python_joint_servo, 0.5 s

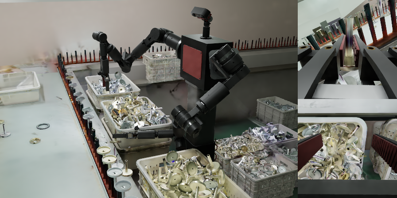R joints -70 60 126 -111 46 143 16, 435 -446 224, -2 -1 -100, -1 -100 1, 86. L joints 36 84 29 -75 33 98 -118, 511 75 120, 95 -30 -2, -28 -87 -40, 13. Camera 904 1671 935, -33 -88 -34, -94 35 0
right.servo_j([-1.230, 1.040, 2.191, -1.929, 0.797, 2.490, 0.281])
right.gripper.move(0.086)
left.servo_j([0.624, 1.458, 0.510, -1.315, 0.572, 1.702, -2.058])
left.gripper.move(0.013)

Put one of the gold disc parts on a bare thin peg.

left.servo_j([0.560, 1.435, 0.508, -1.411, 0.499, 1.767, -1.780])
left.gripper.move(0.008)
